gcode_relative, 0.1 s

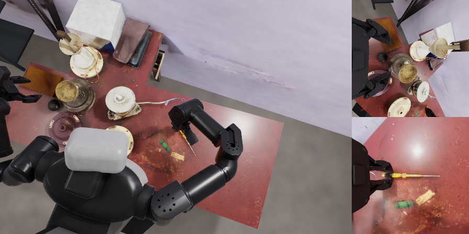R 343 -172 22, 0 0 -100, -78 62 0, 19. L 269 546 229, 48 -28 -83, -50 -87 1, 92. Camera 135 -220 1307, 20 7 -98, 33 -95 0

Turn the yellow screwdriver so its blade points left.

T1 G91 G1 X-2.3 Y-7.5 Z6.8 A-0.1 B0.2 C-8.5 S0.0
